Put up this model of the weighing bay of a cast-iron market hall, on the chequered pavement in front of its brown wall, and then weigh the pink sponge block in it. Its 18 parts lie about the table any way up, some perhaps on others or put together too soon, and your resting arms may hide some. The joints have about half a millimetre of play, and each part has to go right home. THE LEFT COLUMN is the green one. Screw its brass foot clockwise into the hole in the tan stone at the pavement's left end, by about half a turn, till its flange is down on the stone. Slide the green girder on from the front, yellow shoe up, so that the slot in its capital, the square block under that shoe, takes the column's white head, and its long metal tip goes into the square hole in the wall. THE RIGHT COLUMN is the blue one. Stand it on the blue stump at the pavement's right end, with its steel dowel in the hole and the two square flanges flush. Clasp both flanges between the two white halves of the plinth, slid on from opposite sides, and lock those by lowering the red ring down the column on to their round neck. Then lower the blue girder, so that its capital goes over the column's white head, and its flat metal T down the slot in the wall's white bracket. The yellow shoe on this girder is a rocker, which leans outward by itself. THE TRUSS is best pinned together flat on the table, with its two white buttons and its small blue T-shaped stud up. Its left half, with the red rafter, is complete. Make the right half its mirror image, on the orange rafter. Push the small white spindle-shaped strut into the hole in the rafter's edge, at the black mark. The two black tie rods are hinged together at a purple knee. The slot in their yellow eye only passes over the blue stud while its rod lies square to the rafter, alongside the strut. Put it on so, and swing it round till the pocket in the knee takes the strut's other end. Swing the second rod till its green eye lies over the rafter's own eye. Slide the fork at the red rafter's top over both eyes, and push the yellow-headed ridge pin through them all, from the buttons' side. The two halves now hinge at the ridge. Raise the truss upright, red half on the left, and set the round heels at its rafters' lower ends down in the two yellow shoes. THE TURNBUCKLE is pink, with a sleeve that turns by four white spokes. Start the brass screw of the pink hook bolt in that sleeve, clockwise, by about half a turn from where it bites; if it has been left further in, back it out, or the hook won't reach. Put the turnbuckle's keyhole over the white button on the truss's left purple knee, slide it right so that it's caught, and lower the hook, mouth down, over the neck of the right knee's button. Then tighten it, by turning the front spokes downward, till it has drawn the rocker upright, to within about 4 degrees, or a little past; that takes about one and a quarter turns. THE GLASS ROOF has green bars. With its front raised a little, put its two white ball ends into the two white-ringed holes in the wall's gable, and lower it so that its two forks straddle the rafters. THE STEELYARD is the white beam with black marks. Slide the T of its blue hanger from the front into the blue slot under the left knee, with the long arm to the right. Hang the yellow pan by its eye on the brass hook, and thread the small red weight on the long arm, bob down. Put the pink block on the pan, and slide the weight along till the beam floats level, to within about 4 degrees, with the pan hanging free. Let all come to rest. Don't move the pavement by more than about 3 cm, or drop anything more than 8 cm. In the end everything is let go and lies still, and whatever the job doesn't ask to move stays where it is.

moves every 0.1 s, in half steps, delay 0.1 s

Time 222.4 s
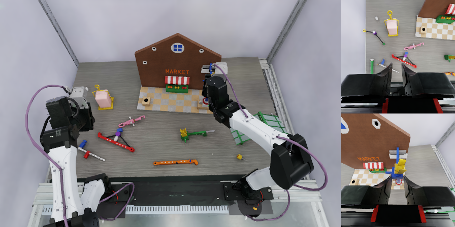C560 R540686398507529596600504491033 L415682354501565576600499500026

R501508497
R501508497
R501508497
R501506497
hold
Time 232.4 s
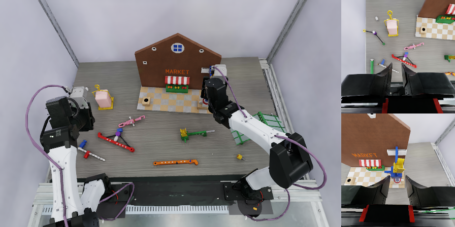C560 R541690397509532594600501490046 L415682354501565576600499500026

R496494501
R496496501
R498496501
R496498501
R498496501
R496498501
R498498501
R497498499
R498498501
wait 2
R494492483
R494488468
R495486459
R502488461
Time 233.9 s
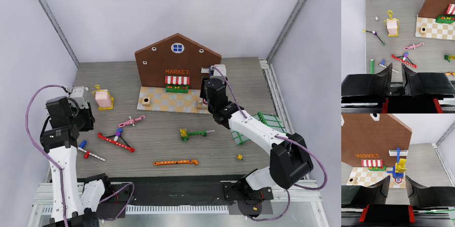C560 R540689396507530595600502492046 L415682354501565576600499500026

R510494465
R513504469495506497500
R512510467493506498500
R512508467495506497500
R515506468495506497500
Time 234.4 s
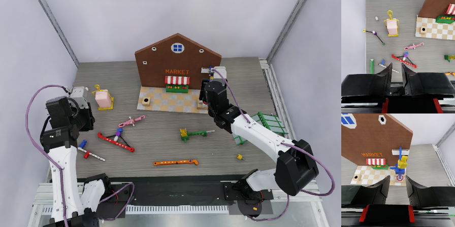C560 R538686391505529596600503494046 L415682354501565576600499500026

R515504470495508497500
R515506470495508497500
R515508476495506497500
R515510481495506497500
R515512487495506497500
